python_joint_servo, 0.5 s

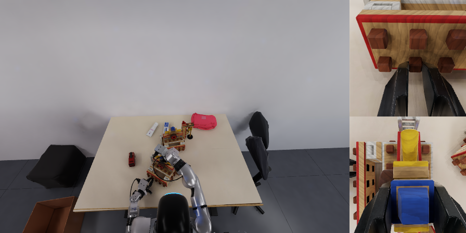R joints -117 -10 64 58 46 69 49, 364 76 167, 24 45 -86, 88 -47 0, 31. L joints 2 16 11 -20 -10 21 -35, 281 151 33, 85 -46 -26, -48 -88 0, 13. Camera -61 -8 1004, 70 1 -72, 2 -100 1
right.servo_j([-2.040, -0.181, 1.109, 1.017, 0.810, 1.213, 0.848])
right.gripper.move(0.031)
left.servo_j([0.037, 0.288, 0.189, -0.347, -0.168, 0.362, -0.606])
left.gripper.move(0.013)

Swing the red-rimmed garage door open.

right.servo_j([-2.008, -0.174, 1.124, 1.023, 0.806, 1.229, 0.838])
right.gripper.move(0.000)
left.servo_j([0.050, 0.318, 0.229, -0.465, -0.199, 0.463, -0.619])
left.gripper.move(0.000)
